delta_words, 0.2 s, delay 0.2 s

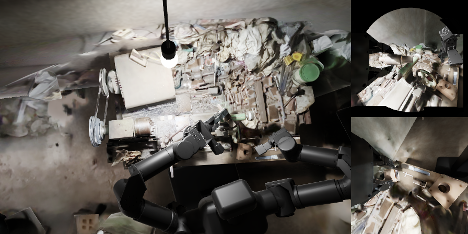R 584 1374 -34, 40 90 -14, -42 32 85, 42. L 226 1163 114, 59 63 51, -56 77 -31, 40. Camera 1490, 0 100 8, 100 0 0

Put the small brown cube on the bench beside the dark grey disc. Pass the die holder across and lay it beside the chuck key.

R right 91 down 63 near 13 tipaway 12 cw 17 tipleft 14 close 42 L right 101 down 1 near 41 tipaway 8 cw 10 tipright 7 close 40
